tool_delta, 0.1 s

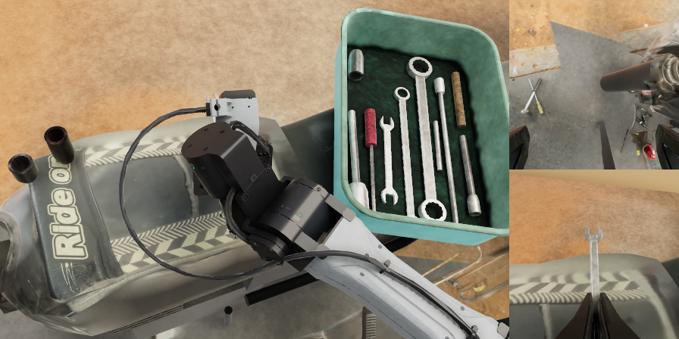R 29 576 347, -17 55 82, 98 2 19, 7. L -410 583 118, -13 89 44, 97 2 25, 98. Camera 752, 12 88 46, 99 -13 0

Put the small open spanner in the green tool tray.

R498528520499496497493 L500500500500500500500
